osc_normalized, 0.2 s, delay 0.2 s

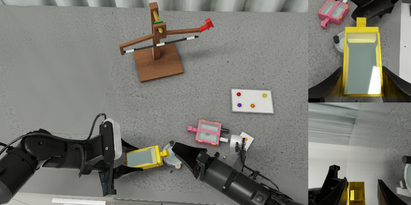R 200 -29 98, 54 83 -15, 2 -20 -98, 33. L 180 81 91, 15 -74 -66, -98 -20 1, 40. Camera -1 -5 715, 46 7 -88, 6 -100 -4

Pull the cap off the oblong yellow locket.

[-0.001, -0.001, -0.004, 0.000, 0.000, 0.000, 0.34, 0.000, 0.000, 0.000, 0.000, 0.000, 0.000, 1.00]
